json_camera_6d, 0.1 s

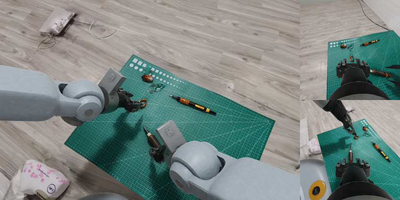R 29 147 696, -21 7 97, 83 -51 22, 49. L -48 0 767, 37 0 93, 73 62 -29, 48. Camera 762, -1 -41 -91
{"right": {"position": [0.029, 0.147, 0.696], "rotation": [-0.511, -0.858, -0.051, 0.833, -0.509, 0.217], "gripper": 0.049}, "left": {"position": [-0.048, 0.000, 0.767], "rotation": [0.576, -0.785, -0.229, 0.729, 0.619, -0.291], "gripper": 0.048}}

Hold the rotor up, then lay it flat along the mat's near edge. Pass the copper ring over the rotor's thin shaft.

{"right": {"position": [0.029, 0.147, 0.696], "rotation": [-0.512, -0.857, -0.050, 0.833, -0.510, 0.216], "gripper": 0.050}, "left": {"position": [-0.048, 0.000, 0.767], "rotation": [0.576, -0.784, -0.230, 0.729, 0.620, -0.291], "gripper": 0.047}}
